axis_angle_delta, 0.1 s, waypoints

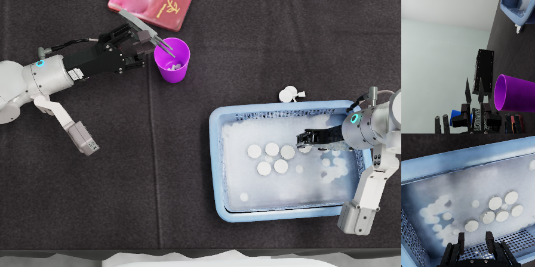R 320 -206 45, 11 23 -97, 5 97 24, 34. L 475 86 122, 35 -93 7, -13 -12 -98, 26. Camera 132 8 846, 25 -2 -97, 0 -100 2

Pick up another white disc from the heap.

right position: 0.5 0.5 1.5; rotation: -0.82 0.30 0.48 7.3; gripper: 3.3
left rotation: -0.40 -0.73 0.55 0.7; gripper: 2.5
